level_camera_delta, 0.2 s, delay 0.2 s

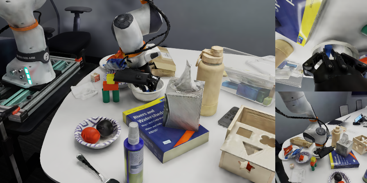R 45 551 903, 26 94 22, -87 14 47, 29. Camera 577, 0 52 86, 100 0 0

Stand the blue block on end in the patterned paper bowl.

R488444500499509508471
